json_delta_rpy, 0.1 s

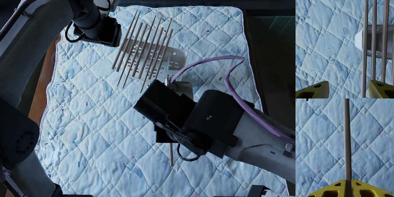R 184 -45 171, 36 11 -93, 2 -99 -11, 5. L 412 129 216, 35 -8 -93, -22 -97 0, 40. Camera -1 0 698, 44 2 -90, 1 -100 -2

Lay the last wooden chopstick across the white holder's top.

{"right": {"position": {"x": 25.9, "y": 1.4, "z": 4.7}, "rotation": {"roll": -0.4, "pitch": 0.0, "yaw": -2.4}, "grip": 0.00}, "left": {"position": {"x": -18.3, "y": 18.7, "z": 3.7}, "rotation": {"roll": -0.1, "pitch": -0.6, "yaw": 2.1}, "grip": 0.81}}
